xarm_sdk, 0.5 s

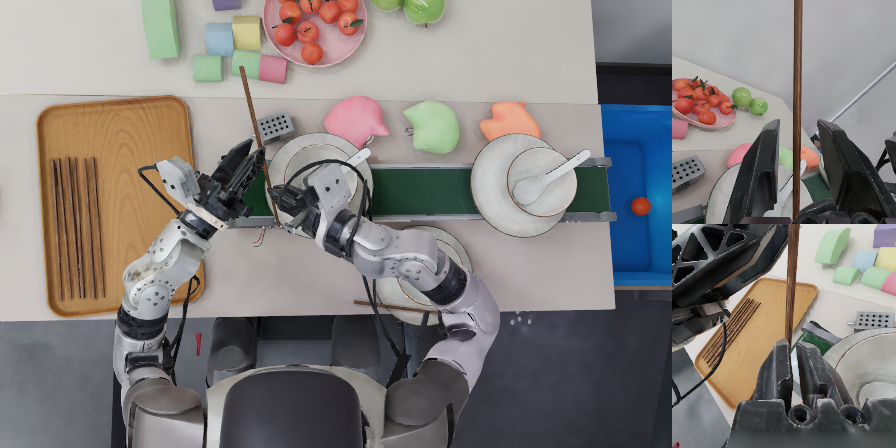R 290 29 207, 49 76 -43, 62 -65 -44, 4. L 340 57 260, 82 -57 5, -46 -62 63, 26. Camera 162 1 934, 12 -8 -99, 0 -100 8
right.set_servo_cartesian([289.7, 28.7, 207.3, -134.2, -52.3, 4.9])
right.set_gripper_position(40)
left.set_servo_cartesian([339.7, 57.2, 260.1, 85.8, -50.6, 58.6])
left.set_gripper_position(257)

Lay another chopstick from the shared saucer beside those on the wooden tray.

right.set_servo_cartesian([289.7, 28.8, 207.2, -134.1, -52.2, 4.8])
right.set_gripper_position(0)
left.set_servo_cartesian([348.1, 52.7, 260.0, 85.9, -50.6, 58.6])
left.set_gripper_position(225)
